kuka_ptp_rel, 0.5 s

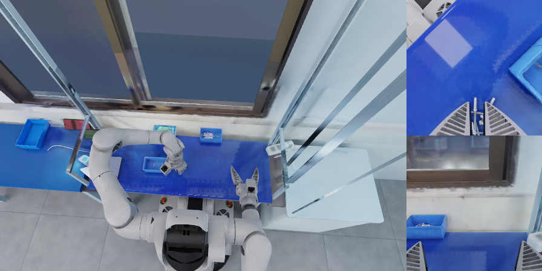R joints -144 4 8 -166 5 -25 7, 349 -255 196, 92 1 -39, 0 -100 -2, 119. L joints -28 37 121 -112 42 -51 -46, 371 105 39, 1 0 -100, 69 72 1, 16. Camera -99 -42 1415, 46 1 -89, 5 -100 1

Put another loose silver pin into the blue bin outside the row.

L: PTP_REL {A1 2.69, A2 -0.61, A3 0.27, A4 1.25, A5 2.81, A6 1.09, A7 0.98}
L: GRIP(17.5)
